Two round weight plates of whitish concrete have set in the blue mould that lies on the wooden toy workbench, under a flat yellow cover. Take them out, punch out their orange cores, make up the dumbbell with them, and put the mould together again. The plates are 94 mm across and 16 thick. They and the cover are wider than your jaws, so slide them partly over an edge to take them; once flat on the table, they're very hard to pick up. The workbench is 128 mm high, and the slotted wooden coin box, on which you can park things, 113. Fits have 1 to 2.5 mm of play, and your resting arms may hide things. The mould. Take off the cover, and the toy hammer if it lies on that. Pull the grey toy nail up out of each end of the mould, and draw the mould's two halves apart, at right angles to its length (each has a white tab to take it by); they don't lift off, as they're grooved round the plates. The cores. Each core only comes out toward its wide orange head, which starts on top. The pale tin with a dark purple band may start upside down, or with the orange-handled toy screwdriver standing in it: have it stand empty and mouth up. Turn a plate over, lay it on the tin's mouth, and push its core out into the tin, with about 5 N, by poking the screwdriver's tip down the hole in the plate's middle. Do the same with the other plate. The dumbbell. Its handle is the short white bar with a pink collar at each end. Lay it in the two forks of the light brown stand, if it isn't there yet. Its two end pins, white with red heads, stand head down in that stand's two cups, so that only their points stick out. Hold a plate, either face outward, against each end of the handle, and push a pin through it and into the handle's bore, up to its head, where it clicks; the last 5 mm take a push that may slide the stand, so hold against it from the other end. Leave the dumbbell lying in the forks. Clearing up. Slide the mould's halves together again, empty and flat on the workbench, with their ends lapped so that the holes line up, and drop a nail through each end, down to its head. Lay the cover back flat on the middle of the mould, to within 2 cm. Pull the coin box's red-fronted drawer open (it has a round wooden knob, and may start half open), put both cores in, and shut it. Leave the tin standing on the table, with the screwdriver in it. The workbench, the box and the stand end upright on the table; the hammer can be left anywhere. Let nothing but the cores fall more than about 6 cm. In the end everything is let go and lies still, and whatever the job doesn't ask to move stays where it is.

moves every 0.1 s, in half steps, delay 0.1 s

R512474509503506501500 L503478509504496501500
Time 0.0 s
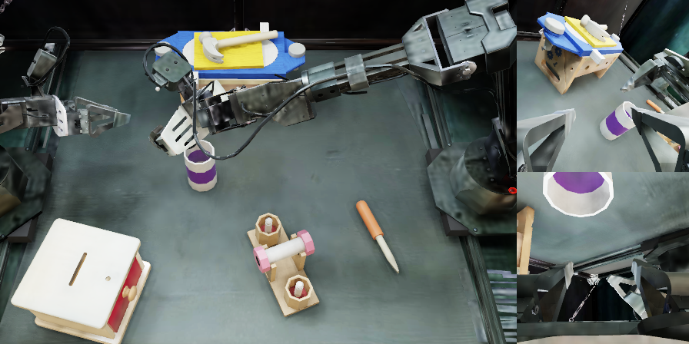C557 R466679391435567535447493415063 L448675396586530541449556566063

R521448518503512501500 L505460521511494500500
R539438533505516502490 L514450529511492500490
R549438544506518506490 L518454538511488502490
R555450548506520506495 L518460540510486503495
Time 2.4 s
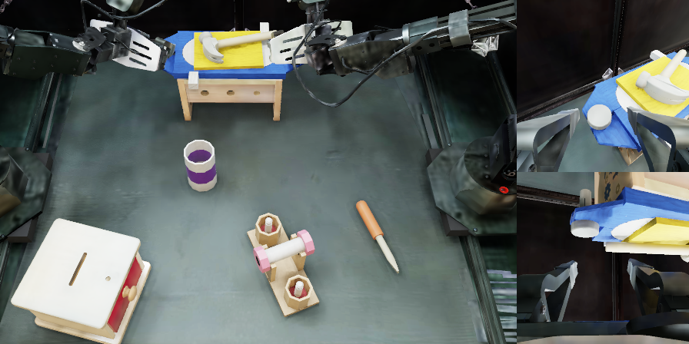C557 R524665439471551581405499467054 L461669438542550575412501548054

R517510517504506499500 L507490514502498499500
R510516511 L506494511
R505518507 L507492508
R505522507 L505494507
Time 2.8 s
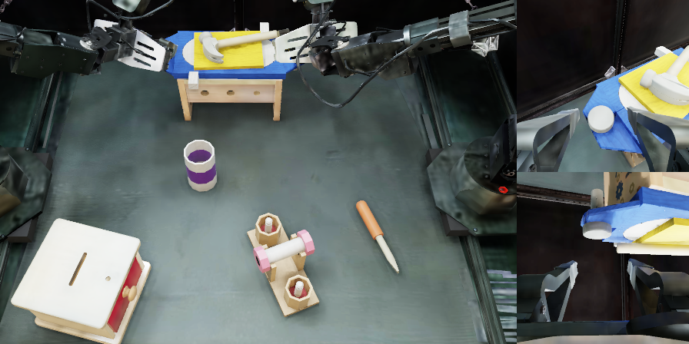C557 R526666440473550582405499469054 L461671439541551576412499548054

R503522508 L502498506501498497500
R505524507502502499500 L502500506
R505522507 L499498504502498499500
R505516507 L501494504
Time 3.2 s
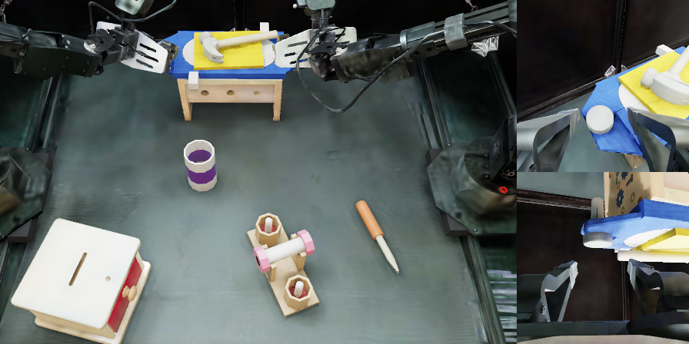C557 R526669440473550582405498470054 L462673439540551576412499547054

R505510507 L501492504
R505508507 L501490502
R505506507 L503486501
R505508507 L503486501
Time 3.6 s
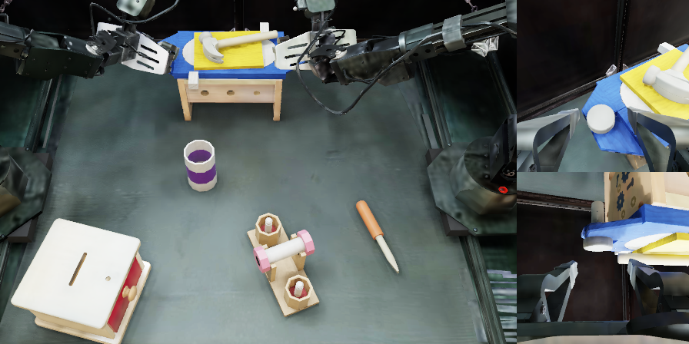C557 R526670440473549582405498469054 L461673440540551576412498547054

R502506506 L501486502
R501506504 L500488500
R501504504 L502488499
L501490502
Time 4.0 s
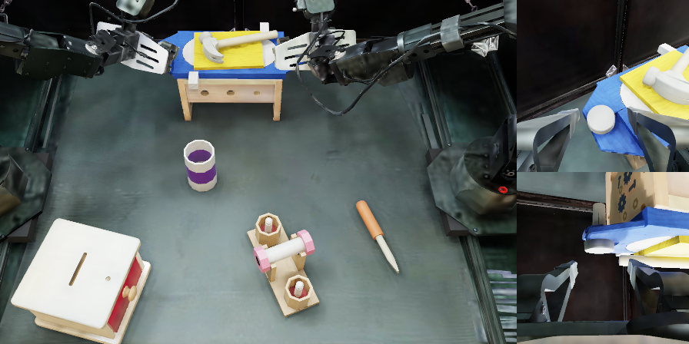C557 R526671441473550583405499470054 L461672440540551576412498547054

L500496500
hold
hold
hold
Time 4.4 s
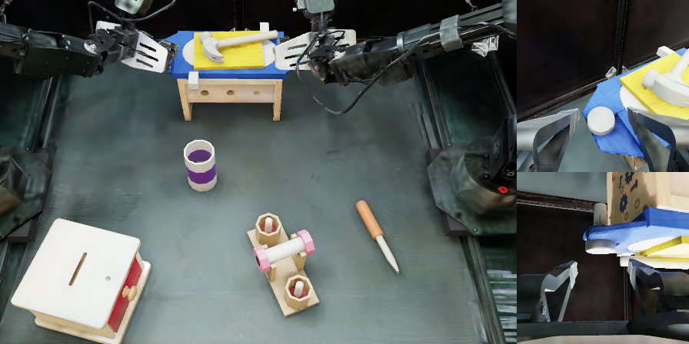C557 R527671441474549583405499470054 L461672440540550577412499547054

hold
L501500502
L498502505
L499506504
L498510505
L497518503
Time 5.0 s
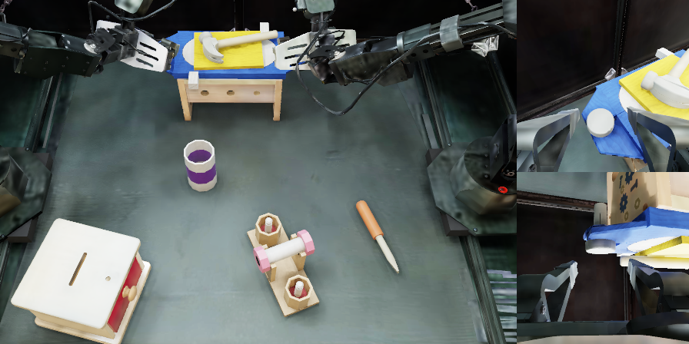C557 R527671441474549583405499470054 L462671440541549577412500547054

L496524501
L494528500
L492528501
L492530501
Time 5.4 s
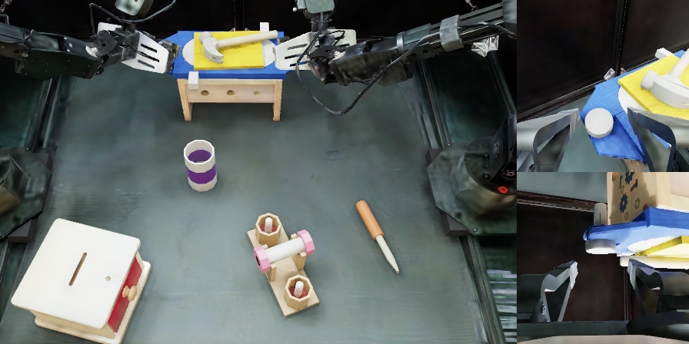C557 R527671441474549583405499470054 L462673440542549577412501547054

L492528503
L492530503
L492530501
L492524501
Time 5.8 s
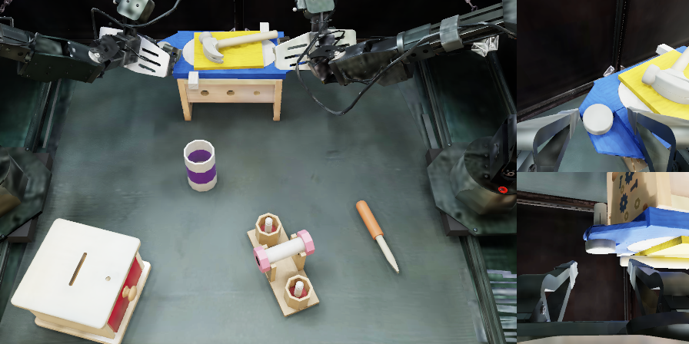C557 R527671441474549583405499470054 L463675440542548577412501547054

L500500500500500500500
L500500500
hold
hold
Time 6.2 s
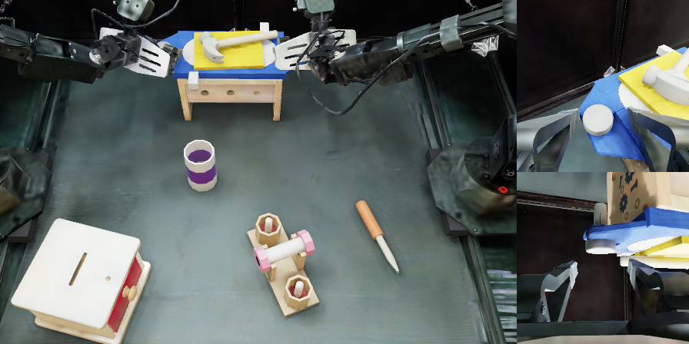C557 R527671441474549583405499470054 L463675440542548577412501547054

hold
R499500498
R499508498
R499512498
R499514498
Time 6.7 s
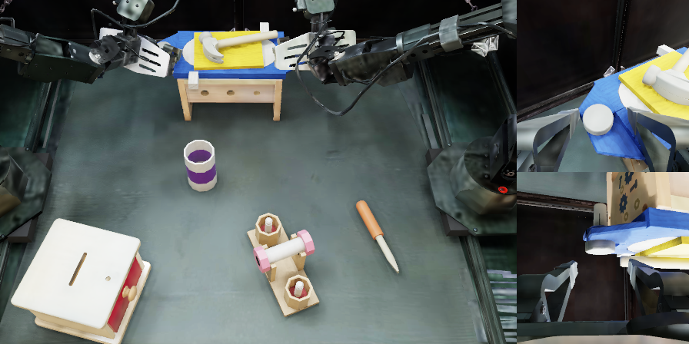C557 R526671441474549583404499470054 L463675440542548577412501547054

R502516499
R502518499
R504520499
R504520499
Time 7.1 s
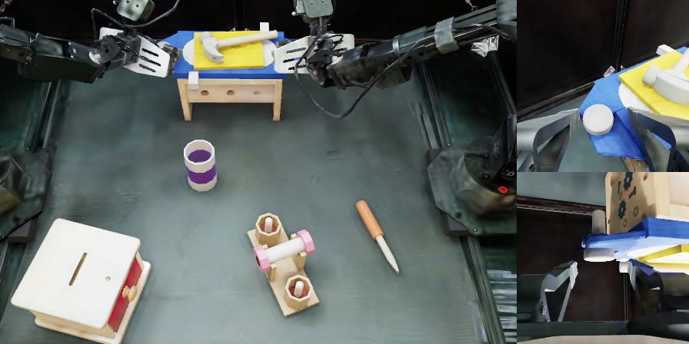C557 R526674442473549583404498470054 L463675440542548577412501547054

R504518499
R503518497
R504518499
R504516499
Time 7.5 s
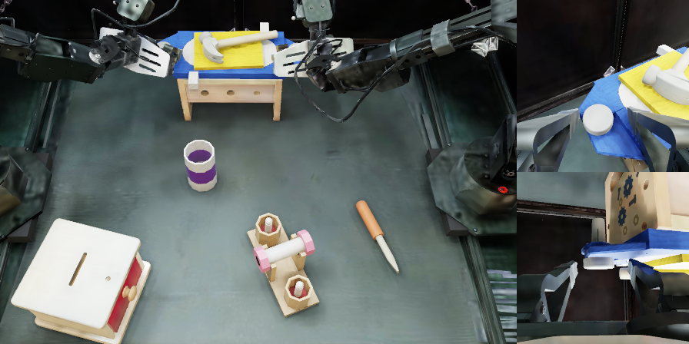C557 R526675442473548583405498470054 L463675440542548577412501547054

R500500500500500500500
R500500500
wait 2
L500500500
L500498500
L500496500
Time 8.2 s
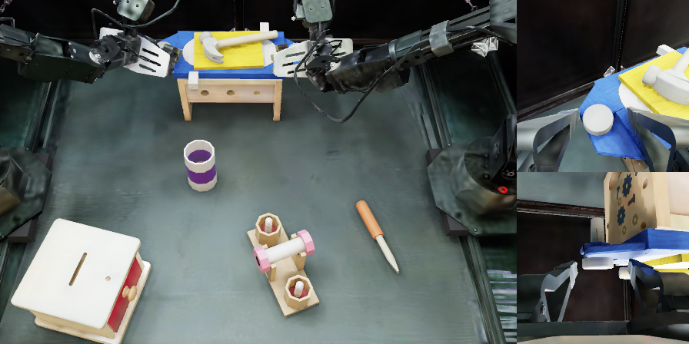C557 R526675442473548583405497470054 L463675440542549577412501547054

L500494500
L493496498501500502500
L489492498499500504500
L489496498
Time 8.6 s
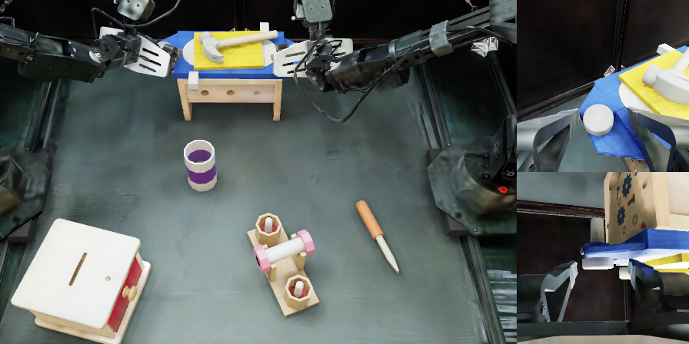C557 R526675442473548583404497471054 L462675440541550577412499548054

L493496498
L496498499
L496498501
L496498501502500499464
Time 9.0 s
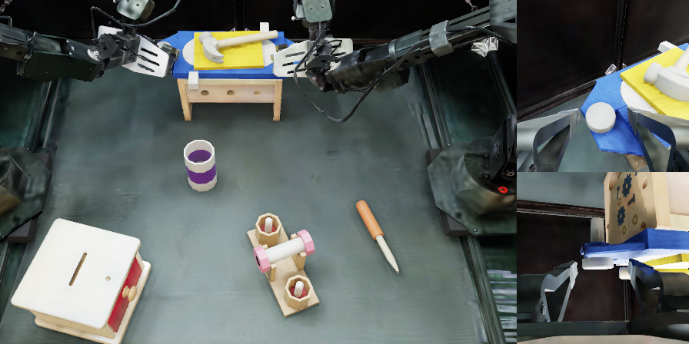C557 R526675442473548583404497471054 L462675440541550576412499547054

L496498501502498499464
L496500499500498500477
L499500496500500500488
L497500499500500500488
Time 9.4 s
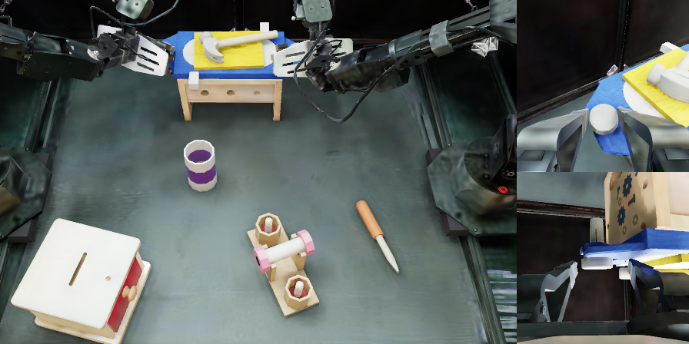C557 R526675442473548583404497471054 L461675441540550577412499547031

L499500498499500498488
L497486499
L497472499
L498460501
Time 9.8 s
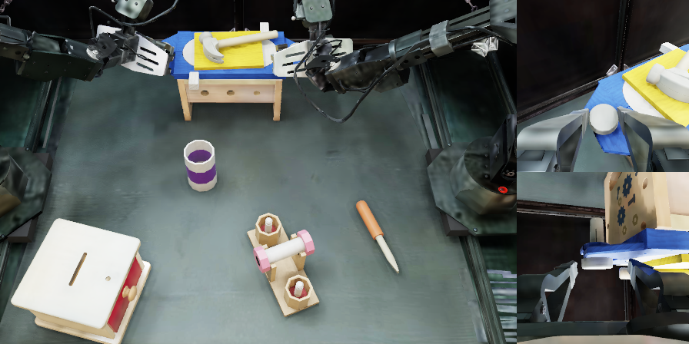C557 R526675442473548583404497471054 L461674439540551576412499548031

L502452506
L501448508
L503448508
L501446508
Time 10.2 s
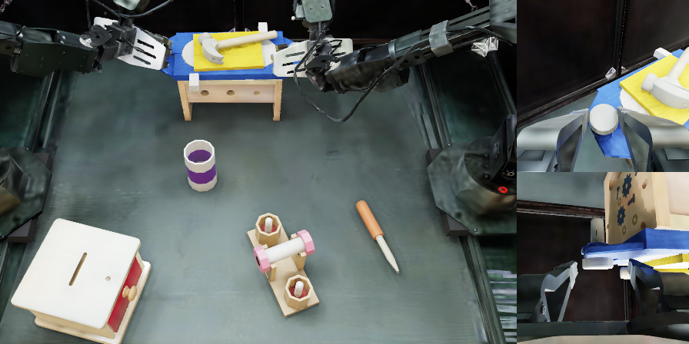C557 R526675442473548583404497471054 L461668439540551576412498548031

L501448508
L503460508
L503472508
L505484507
